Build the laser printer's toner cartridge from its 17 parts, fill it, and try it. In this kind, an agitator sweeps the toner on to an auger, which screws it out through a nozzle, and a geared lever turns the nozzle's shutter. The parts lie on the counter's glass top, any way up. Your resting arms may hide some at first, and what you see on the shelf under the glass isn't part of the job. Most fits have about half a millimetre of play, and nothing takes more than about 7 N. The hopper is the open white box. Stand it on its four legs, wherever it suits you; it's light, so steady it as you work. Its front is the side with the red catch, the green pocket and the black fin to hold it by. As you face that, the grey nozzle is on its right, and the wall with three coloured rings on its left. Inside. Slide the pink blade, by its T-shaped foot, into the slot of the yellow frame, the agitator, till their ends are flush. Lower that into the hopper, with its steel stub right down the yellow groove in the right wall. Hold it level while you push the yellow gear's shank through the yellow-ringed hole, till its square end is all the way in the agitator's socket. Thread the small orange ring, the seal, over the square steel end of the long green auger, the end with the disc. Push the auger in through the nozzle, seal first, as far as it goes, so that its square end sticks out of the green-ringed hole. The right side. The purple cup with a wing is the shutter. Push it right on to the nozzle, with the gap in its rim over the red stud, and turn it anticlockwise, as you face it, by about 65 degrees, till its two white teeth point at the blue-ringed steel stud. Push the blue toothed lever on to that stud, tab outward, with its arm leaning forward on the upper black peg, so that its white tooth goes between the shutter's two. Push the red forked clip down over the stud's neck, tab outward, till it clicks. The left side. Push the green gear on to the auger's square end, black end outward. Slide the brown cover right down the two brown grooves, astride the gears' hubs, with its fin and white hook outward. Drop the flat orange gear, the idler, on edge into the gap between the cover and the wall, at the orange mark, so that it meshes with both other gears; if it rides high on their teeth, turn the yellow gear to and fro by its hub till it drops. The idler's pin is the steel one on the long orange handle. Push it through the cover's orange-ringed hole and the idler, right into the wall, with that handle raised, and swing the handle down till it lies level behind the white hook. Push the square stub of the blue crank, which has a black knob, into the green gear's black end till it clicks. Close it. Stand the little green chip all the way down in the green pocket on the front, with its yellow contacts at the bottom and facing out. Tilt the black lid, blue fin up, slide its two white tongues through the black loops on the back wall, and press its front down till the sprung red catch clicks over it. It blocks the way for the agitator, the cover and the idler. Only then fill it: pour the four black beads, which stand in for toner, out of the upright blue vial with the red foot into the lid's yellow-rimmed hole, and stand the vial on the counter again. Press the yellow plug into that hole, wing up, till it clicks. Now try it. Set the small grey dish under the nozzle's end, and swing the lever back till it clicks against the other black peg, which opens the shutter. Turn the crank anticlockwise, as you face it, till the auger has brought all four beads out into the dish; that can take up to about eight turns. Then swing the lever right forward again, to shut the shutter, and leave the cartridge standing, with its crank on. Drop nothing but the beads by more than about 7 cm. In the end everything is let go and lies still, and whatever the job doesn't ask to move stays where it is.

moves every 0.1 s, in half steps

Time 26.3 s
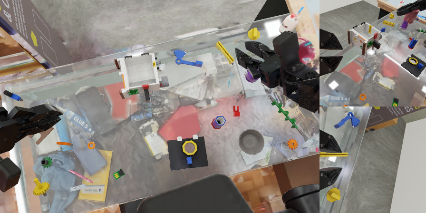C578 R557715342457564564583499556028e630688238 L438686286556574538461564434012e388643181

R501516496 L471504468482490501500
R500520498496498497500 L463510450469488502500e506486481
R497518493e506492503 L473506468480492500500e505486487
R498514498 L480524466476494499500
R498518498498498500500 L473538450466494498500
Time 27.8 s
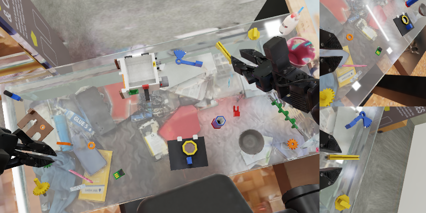C578 R557726340457569559581500559028e631686238 L428715261561578486461514409012e387646191

R499512496 L505542483485506495500
R500508498 L505532487487504495500
R500506500 L503532486487504495500
R500510498498500498500 L503532486489506496500
R500508498 L502528488491504496500
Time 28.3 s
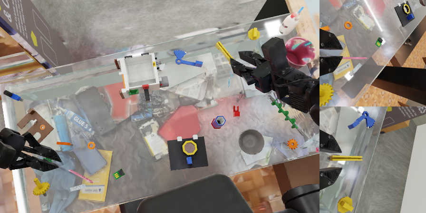C578 R556728339457570558581500559028e631686238 L429723258563574476458506410012e387649197

R500504500 L502522490493502497500
R500504500 L502518490492502499500
L501514492494502499500
R500504498498498500500 L503514494494502497500
R500506498 L501514494494502497500
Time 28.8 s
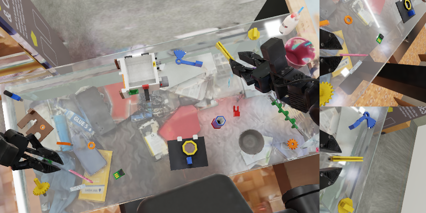C578 R556729339457570557580500560028e631686239 L429727256564571471457502410012e387651200

R500504500 L501514494494504499500
L503510496
L502504498
hold
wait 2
R487500514498502500500
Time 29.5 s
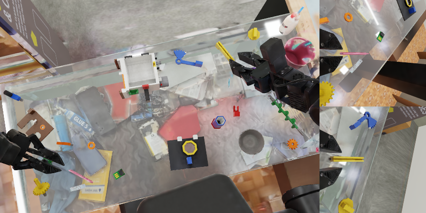C578 R556729339458571557580500560028e631686240 L429729256563571469455501411012e387652202

R475498526
R478494520
R485502515
R487514514
R490510508
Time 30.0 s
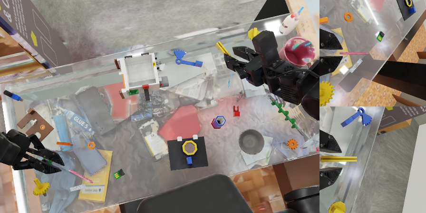C578 R552731344458571557581500559028e628688246 L429729256564571469455500411012e387652202

R491510506
R490512508
R489512506
R493506503
R495506505
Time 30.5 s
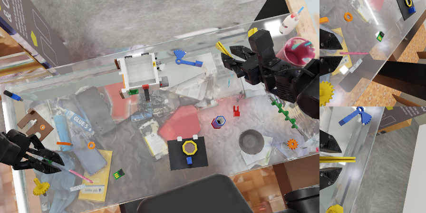C578 R551733345458571557581500559028e627689247 L429729256564571468455500411012e387652202

R493508507
R491510506
R491508506
R495504503
hold
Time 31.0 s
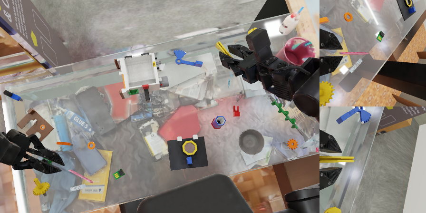C578 R550735347458571556581501559028e626690248 L429729256564571468455500411012e387652202

hold
hold
R498500500500500500472
R498500500500500500472
R500500500500500500482
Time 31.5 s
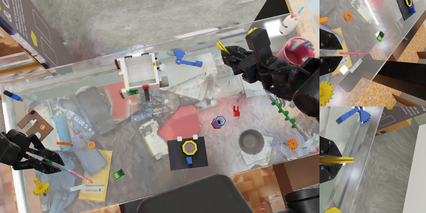C578 R550735347458571556581501559012e626690248 L429729256564571468455500411012e387652202

R500500500500500498490
R500500500500500498490
R498500498500500500490
hold
hold
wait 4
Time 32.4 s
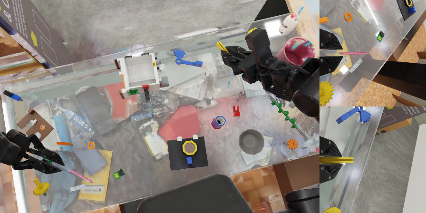C578 R550735347458571557581500559012e626689248 L429729256564571468455500411012e387652202

R498470498 L517494507507496493510
R496442497502498500490 L532486514514494488510
R481438490516486503490 L536482515517494487507
R468456474524476504490 L537482517517494487500
R467486451522470504490 L537484517515494487500
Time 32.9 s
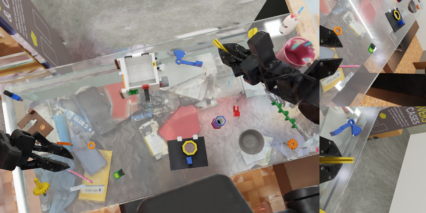C578 R544723343449562559573495568012e630686245 L438725260572567481460516410021e387651199

R467496449522470504490 L538484515517494487500
R467502447520472504490 L538482515517492487500
R465500447519472506490 L536482515517494487500
R467498449522472504490 L536484515517494487500
R467500449522472504490 L535484517517494487500
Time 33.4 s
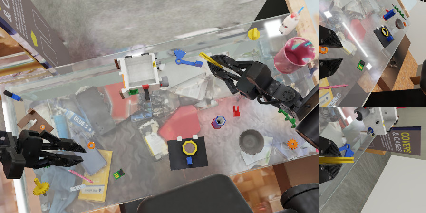C578 R535719332431546556554481582012e636680233 L448721265581559495469535412021e387651197

R465498449519470506490 L536484515515494487500
R469500451519472506490 L538484515515494487500
R468498455522474504490 L538484513517494487500
R466498455522472504490 L538484513517494487500
R465496457521472506490 L536484513515494487500
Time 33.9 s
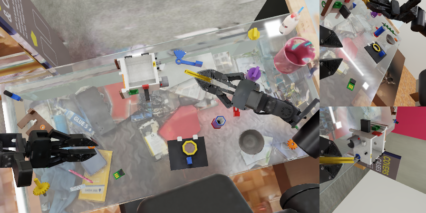C578 R525716320415531544532465588012e636679230 L457716269587548509480552417021e387652197

R467494459521472506490e489518502 L538484515515494487500
R465492459524472504490 L540484516517494487500
R464488463523474506490 L540482514517496487500
R462488462523472506490 L538482513515496485500
R464488463523472506490 L540480516517494485500
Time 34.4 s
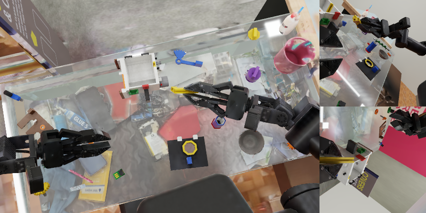C578 R515713308405518525512447584012e633684232 L467711274592535520492566425021e387653198

R464488463525472507490 L538484515517494487500
R462488462525472507490 L540482516515494487500
R462486464523472506490 L540482516515494487500
R462484464525472507490 L540482516517494487500
R465486469523476506490 L536484515517496487500
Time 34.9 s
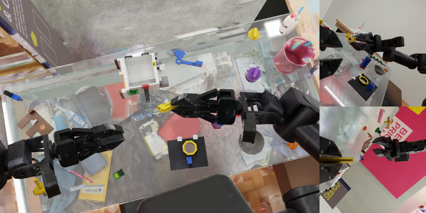C578 R506709297400509502495430571012e626691239 L476707278593520530504577436021e387656200

R472488474519480506490 L530486512512498488500
R477492479516482503490 L524488511510496492500e504518503
R485496491508490501490 L513494507505498497500e503512496
R489496494508492501490 L512496500503498494500
R488498488508492501490 L514496503505498495500
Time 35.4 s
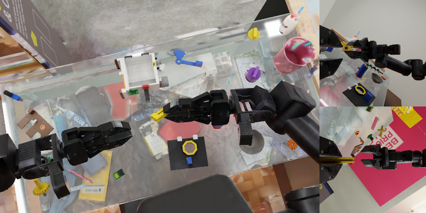C578 R502707292401507491489423562012e622695244 L481705280594512533510580441021e388659202

R488496490508492501490 L513494505505498497500
R490496490506492501490 L511492506505498497500
R491498492506492501490 L509494506505498497500
R491498492508494501490 L511494504505498497500
R491498494508494501490 L511494504505498495500
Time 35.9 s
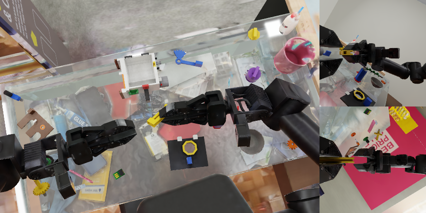C578 R499706289401506485487419557012e619697246 L484704281593508535514582445021e388660203

R493498495504494501490 L507496503
R496500499
hold
hold
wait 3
L518500503
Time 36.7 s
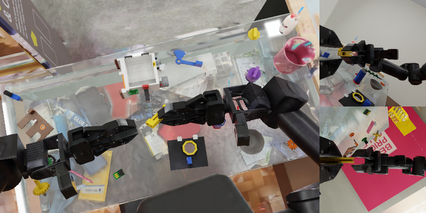C578 R499706289402506483486418556012e618697247 L485703282593507536515583446021e388660203

L533502506499498504500
L538500503
L521498498
L516500501
L518502503
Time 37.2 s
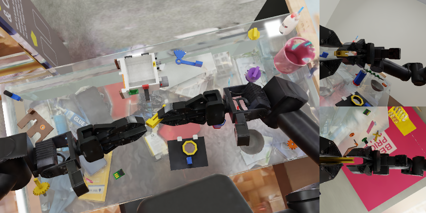C578 R499706289402506483486418556012e618697248 L490704284593508537514583446021e389661205

L520502502
L512502500
L510502500
L512502502
L516500501
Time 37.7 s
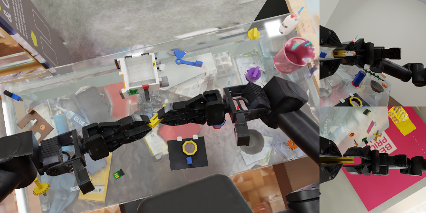C578 R499706289402506483486418556012e618697248 L493704285593508537514583446021e389663206

L516500501
L510500500
L505502497
L503502496
hold
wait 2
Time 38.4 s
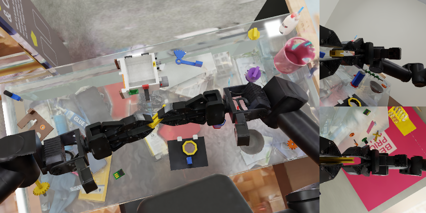C578 R499706289402506483486418556012e618697248 L495704285593508536514583446021e390663207

L502500498500500500479
L500500498500500500479
L500500498500500500487
L500500500500500500488
L500500500500500500488
L500500500500500500488
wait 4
R500500500500500500514
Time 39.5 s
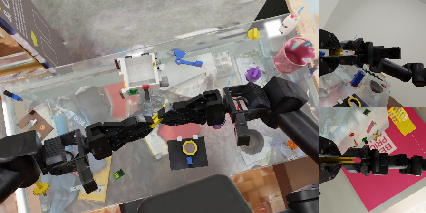C578 R499706289402506483486418556012e618697248 L495704285593508536514583446012e390663207

R500500500500500500508
R500500500500500500506
hold
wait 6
R522500504
R539498507
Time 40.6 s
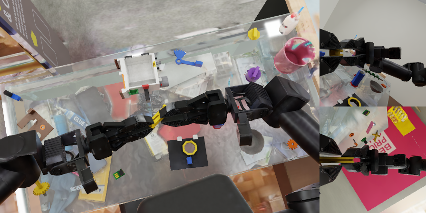C578 R501706289402505483486418555019e619696248 L495704285593508536514583446012e390663207

R543500510
R526502505
R520502504
R522500504
R524500504
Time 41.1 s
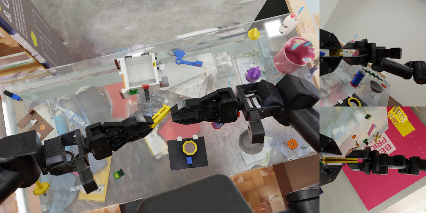C578 R508706291402506483486418555019e623693248 L495704285593508536514583446012e390663207

R520500504
R516500503
R516500503
R516500503
R516500503
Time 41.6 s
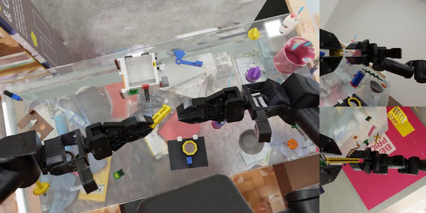C578 R511705291402506483486418555019e624691247 L495704285593508536514583446012e390663207

R510500502
R504500501
hold
hold
R504496499487506493500 L494502497500496500490
R507492495474510485500 L491506496498492500490
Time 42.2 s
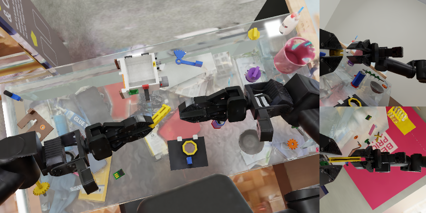C578 R512705292401508486485422561019e627688247 L495704285592508538515583446012e389663206

R507492485471510482500 L489508496496490501490
R507492483471510482500 L489508496496490501490
R507494483471510480500 L487506495496490499490
R507494483471508480500 L487508495496490499490
R507494483469508482500 L487508493496490501490
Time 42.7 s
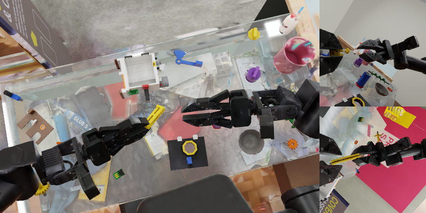C578 R514702291402521492482445582019e639670245 L492706285588510546520581445012e388661201

R507494483471508482500 L489508494496490501490
R506496481471508480500 L489508496498490500490
R506498481469508480500 L487508493498490500490
R498498469469502480500e508496471 L487510493496490501490
R491486472472504485500 L487508493496490501490
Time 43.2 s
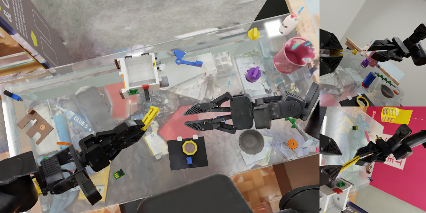C578 R515701287407535492481473594019e642653249 L489708284584511554524580445012e388658197

R476484475498494500500 L489506496496490499490
R466490477520482514500 L489508496496490499490
R471506482524480515500 L489508496496490499490
R481520482524478511500e438420621 L487508493496488499490
R479522480522480510500 L487508493496488501490
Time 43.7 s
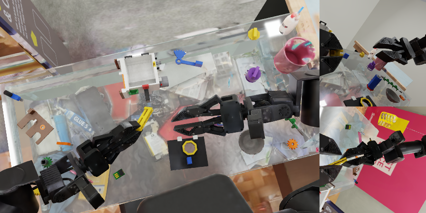C578 R507698283405526484473454585019e633637271 L485710283578513561530578445012e388656193

R476520485522480512500 L489508494496490501490
R473518493524480515500 L489506496498490500490
R469522500524480515500 L487508493496490499490
R466534510522478514500 L489510494496490501490
R464542520522478514500 L489508496496490501490
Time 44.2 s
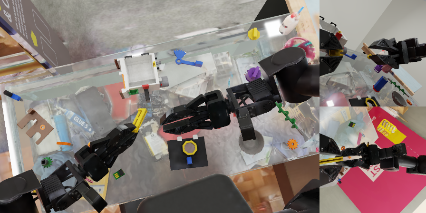C578 R500703283406518472467432566019e618639288 L483712282572515568534577446012e388654190

R473532513513486507500 L493504495
R481526513506492503500 L494502497
R484524517506492503500 L494502499500496500490
R484526517506492501500 L494502499
R487520514504494501500 L498504498498498500490
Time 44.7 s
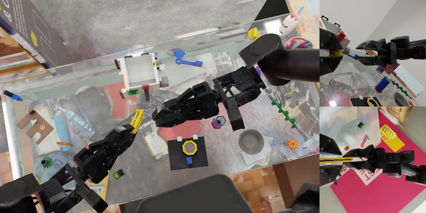C578 R495709288408517465464427558019e607645295 L481713282570516570536577447012e388653189

R490518510502496502500 L498502500
R492514509502496502500 L498500498498498500490
R493512507502496500500 L498500498
R493510507502496500500 L496502499500498500490
R493510507502496500500 L496502499
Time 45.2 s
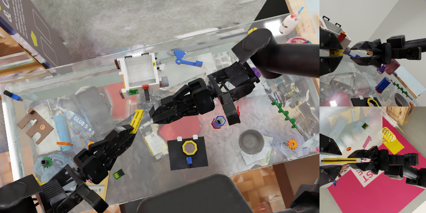C578 R493713290409517462463425555019e602648298 L481713282569516570536576447012e388653188

R493512507502498500500 L496502499
R495508503 L496502499500498500490
hold
hold
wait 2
R479502492502502500500
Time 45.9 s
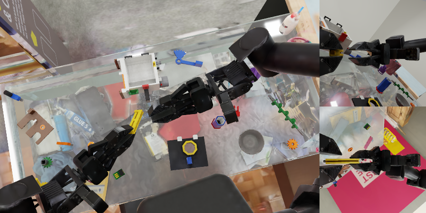C578 R492714291409517462463425554019e600649298 L481713282569516571537576447012e388653188

R462504487504504499500
R466500483
R476500487
R477502492
R485500493
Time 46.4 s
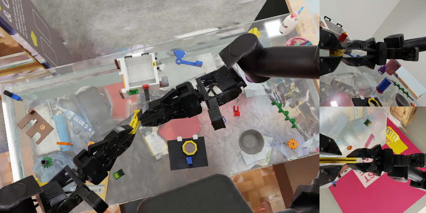C578 R485715288409518463463424554019e597649299 L481713282569516571537576447012e388653188

R487502493
R485504493
R483502491
R485500493
R485502493
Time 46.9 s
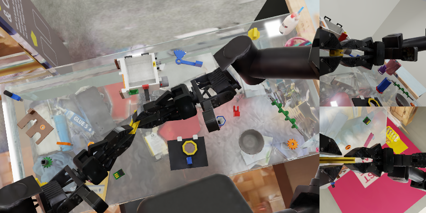C578 R482716287409518464463424554019e595649300 L481713282569516571537576447012e388653188

R485502493
R487502493
R493500497
hold
hold
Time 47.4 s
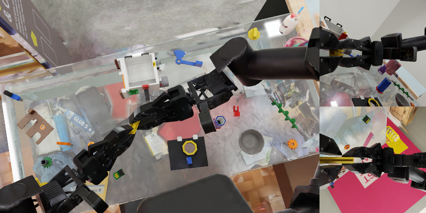C578 R480716286409518463463424554019e594650300 L481713282569516571537576447012e388653188

hold
R500500498500500500482
R500500498502500500482
R500500500502500500489
R502500500500500500490
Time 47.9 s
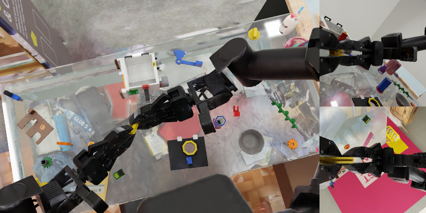C578 R480716286409518464464424553012e594650300 L481713281569516571537576447012e388652188

R502498500500500500490
hold
hold
hold
hold
hold
L500500502500500500514
L500500500500500500507
L500500500500500500505
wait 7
L488498488
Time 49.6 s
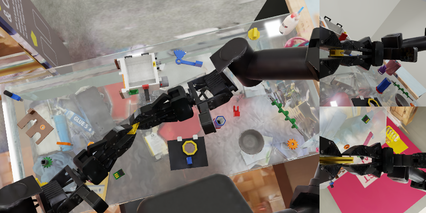C578 R480716285409518464464424553012e594650300 L481712281569516571537576447019e388652188

L480496478
L474500477
L484502487
L488502490
L488500488
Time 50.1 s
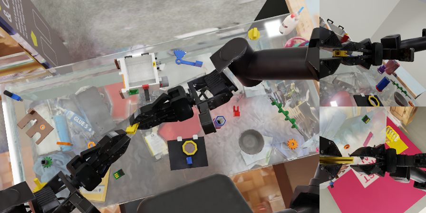C578 R480716285409518464464424553012e594650300 L477711277569516571537576447019e388648184

L486500487
L488502490
L488502490
L488500488
L490500488
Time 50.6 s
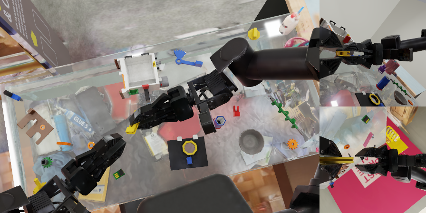C578 R480716285409518464464424553012e594650300 L474711275569516571537576447019e388646182

L493502493
L498502498
hold
hold
R501478518496510489490 L480510490487508506500
R501454537494520478490 L461518482475518512500
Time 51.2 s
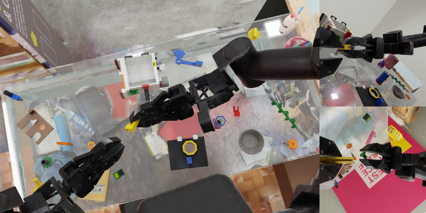C578 R480714288408523468462427557012e596646300 L472713272572522566533573440019e389644181

R502458523498514487490 L464510497488512510500
R502456521498512489490 L464508497488512510500
R502452531494520480490 L460516484477520512500
R502458523498514487490 L464508497488510510500
R503456519498512487490 L466508498488510510500
